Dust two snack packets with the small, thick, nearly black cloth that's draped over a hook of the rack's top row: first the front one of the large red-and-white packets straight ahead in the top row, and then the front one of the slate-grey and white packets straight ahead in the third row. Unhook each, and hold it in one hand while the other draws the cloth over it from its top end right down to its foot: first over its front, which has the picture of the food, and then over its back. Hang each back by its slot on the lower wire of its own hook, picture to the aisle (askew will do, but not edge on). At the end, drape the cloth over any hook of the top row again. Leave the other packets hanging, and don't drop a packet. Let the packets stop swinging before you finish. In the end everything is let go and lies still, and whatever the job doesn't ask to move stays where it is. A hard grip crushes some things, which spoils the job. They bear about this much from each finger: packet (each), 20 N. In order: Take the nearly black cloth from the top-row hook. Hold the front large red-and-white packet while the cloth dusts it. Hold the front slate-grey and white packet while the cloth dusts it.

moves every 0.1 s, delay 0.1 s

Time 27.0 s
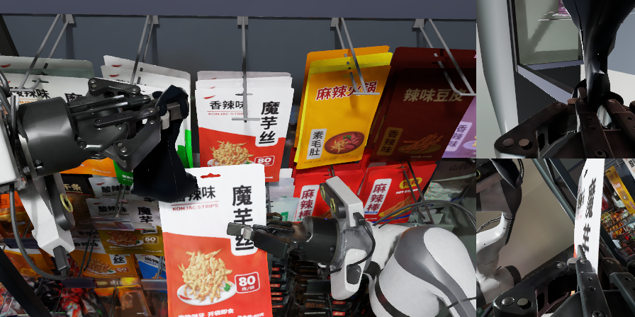C549 R498655347401485506495559581008e593670227 L487587346589510545455498589010e387666246

R496491487491496501500 L501499497499501497490
R497490489492497501500 L500500497
R497490490492497501500 L500500497
R496490490493497501500 L499501497
R497490491493497501500 L499501498
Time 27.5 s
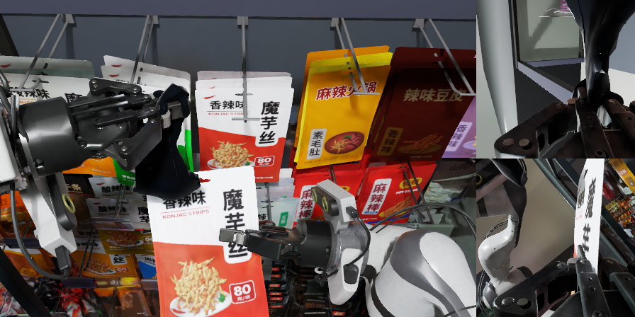C549 R495653343401486503493567574008e593671226 L487587346589508545455500589010e387667245

R497489491493497501500e488498493 L499501498
R497489492493497501500e488498493
R499490494495498501500
R501491496497498501500
R503492497
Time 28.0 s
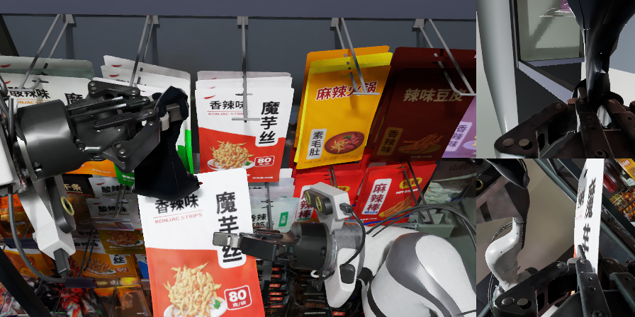C549 R493652341401487502492572569008e592672225 L487587345589508545455500589010e387667245

R504492498
R504492498
R504492498
R503493500
R502496501
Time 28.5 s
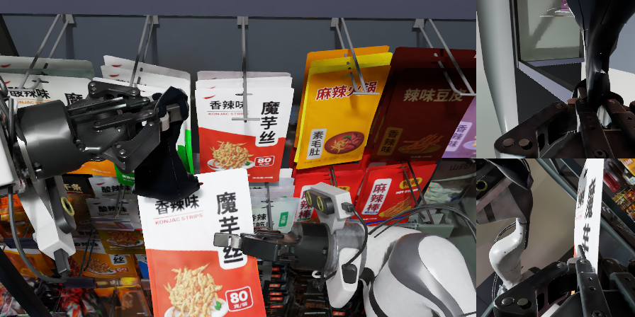C549 R494651340401486501491573568008e591672224 L487587345589508545455500589010e387667245

R500498502
R498500502
R498501502
R498501502
R499501502
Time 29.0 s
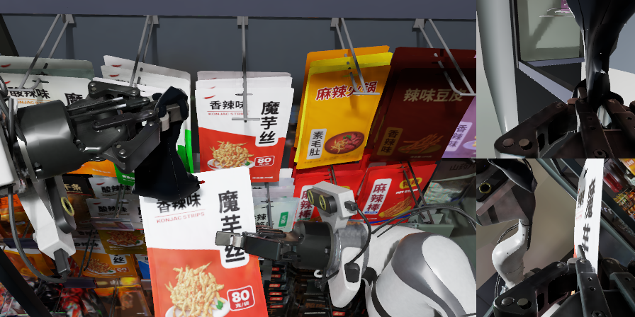C549 R494650340401486501490573568008e590671224 L487587345589508545455500589010e387667245

hold
hold
hold
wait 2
L499514501501501502490
L499529503503502503490
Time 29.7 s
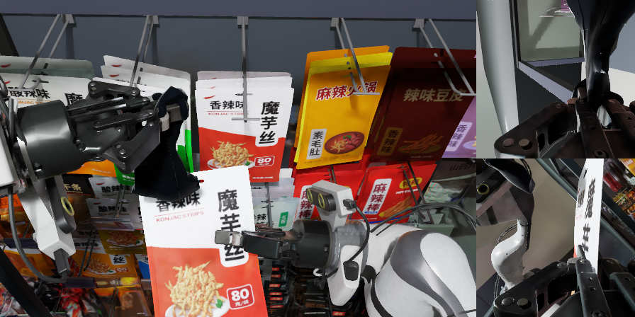C549 R494650341401486501491573568008e590671224 L487587345589508545455499589010e386667245

L498535503504503503490
L494539510505503503490
L492540516506504503490
L493532516505504502490
L494530521505505502490
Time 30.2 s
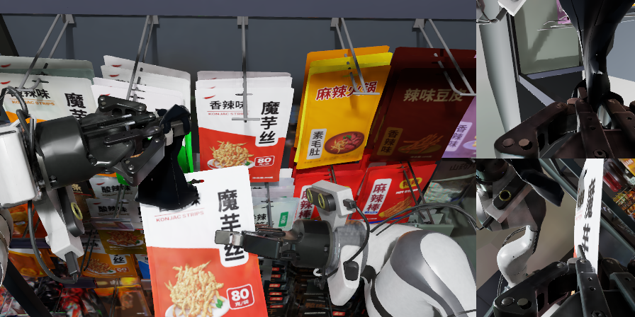C549 R494650341401486501491573568008e590671224 L486599350589510544457493590010e384670245

L495529525506505503490
L495526525506505503490
L495527528506504504490
L494528530506504504490
L494525527506504504490
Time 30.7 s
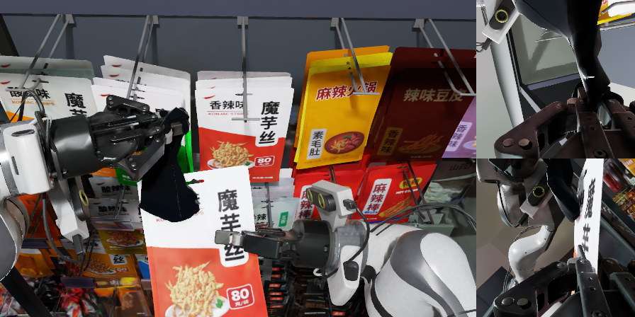C549 R494650341401486501491573568008e590671224 L484609361591511541461486591010e379672251

L496517518504503503490
L499508508503502502490
L504511489502504503490
L507518475502507504490
L508522468502508505490
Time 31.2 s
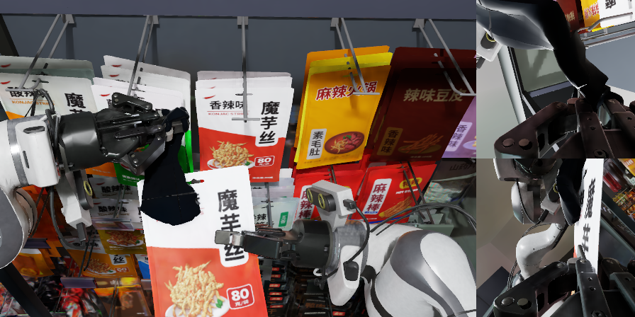C549 R494650341401486501491573568008e590671224 L484614366592511538464481592010e376673255

R500499500 L509527460501510506490
R499498502 L509529456501512506490
R499497502 L507528458501511506490
R499496504 L507529457502512506490
R500495506 L508530455502512506490
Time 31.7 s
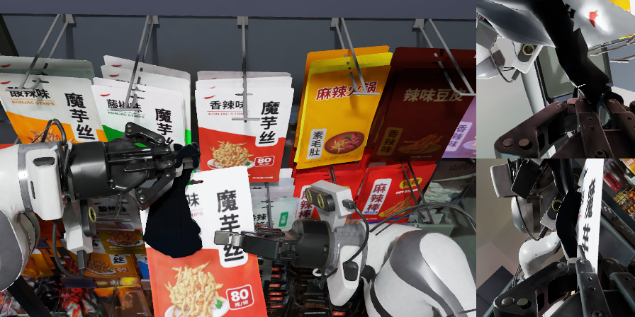C549 R494650340401486500490573568008e590671225 L488622354595516528475479594010e373679253

R500495507 L508528457501511506490
R500494508 L508528456501511506490
R499495509 L508529455501512506490
R499495510 L507527458501511505490
R498495511 L507528457501512505490
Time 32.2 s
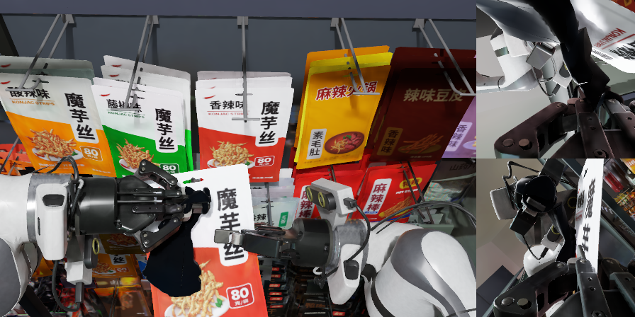C549 R494649340401486500490572568008e590670225 L492631340596521517488476596010e370686252

R498495511e494489507 L508529456501512506490e492523497
R499495511e494489506 L507527458501512506490e494520496
R498495511 L508527457501512505490
R498496511 L508528456501512505490
R498496510 L507526458501511505490
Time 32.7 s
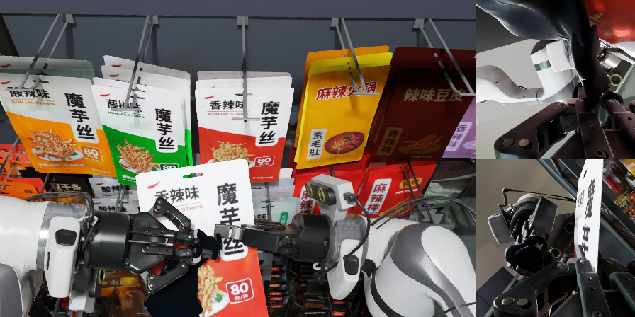C549 R494648342401486500490572568008e590669226 L496640327596527506502474597010e368692251

R497496509 L507527456500512505490e496519494
R497495509 L507527454500512505490e497518494
R497495509 L506525457500511504490
R497495509 L506526457501511505490
R497495509 L506527456501512505490
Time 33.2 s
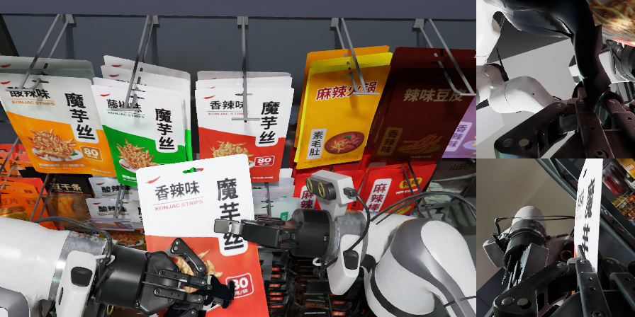C549 R494646343401486501490572568008e589667227 L501649314594533494515474595010e367696250

R497496509 L506525458500511505490e499514493
R496498506507500501500 L503503469498507501490e503504491
R495500503514500502500 L500480480496502498490
R496501502514500502500 L497476490497499498490
R496502501516500503500 L495466496496497497490
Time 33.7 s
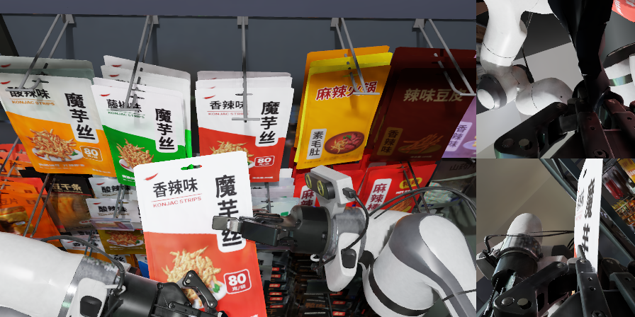C549 R493645344401485500490567574008e590666229 L503652303593534486523475594010e367699248

R497504499518500504500 L497459499494495497490
R497504500515500504500 L498463500494495498490e512481488
R497506499517500504500 L501460502493494498490e514476487
R497506498519500504500 L502456504492494498490
R498506498515500503500 L503463504493494499490
